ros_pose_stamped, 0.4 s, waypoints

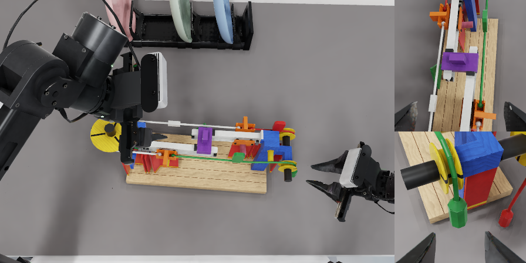R 231 -274 133, 34 70 -63, 90 -44 0, 34. L 265 47 319, 15 -58 -80, -99 -4 -16, 59. Camera -5 9 853, 42 -4 -91, 0 -100 4
right_pose: {position: {x: 0.2307, y: -0.2745, z: 0.1329}, orientation: {x: -0.765, y: -0.479, z: -0.365, w: 0.227}}
right_gripper: {position: 0.0342}
left_pose: {position: {x: 0.2648, y: 0.0467, z: 0.3191}, orientation: {x: 0.666, y: -0.674, z: 0.276, w: 0.159}}
left_gripper: {position: 0.0593}

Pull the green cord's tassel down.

right_pose: {position: {x: 0.2299, y: -0.2717, z: 0.1359}, orientation: {x: -0.763, y: -0.476, z: -0.370, w: 0.233}}
right_gripper: {position: 0.0344}
left_pose: {position: {x: 0.2648, y: 0.0466, z: 0.3189}, orientation: {x: 0.667, y: -0.674, z: 0.275, w: 0.159}}
left_gripper: {position: 0.0598}
